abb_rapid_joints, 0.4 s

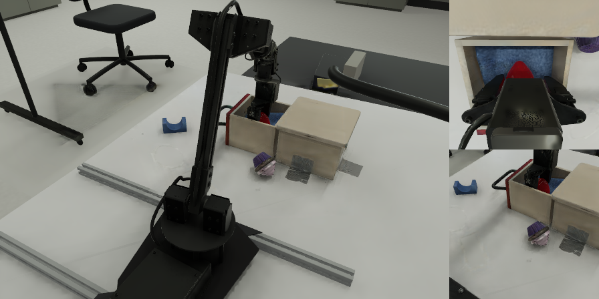R joints 10 22 2 0 66 98, 360 62 73, -4 0 -100, -100 -2 4, 51. Camera -289 -205 497, 70 39 -60, 49 -87 1
MoveAbsJ [10.2,22.5,1.9,0.4,66.3,97.7], vmax, fine, tool0;
g_MoveTo 50.6;

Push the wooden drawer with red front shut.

MoveAbsJ [19.4,20.7,-12.0,0.4,80.6,106.9], vmax, fine, tool0;
g_MoveTo 51.2;
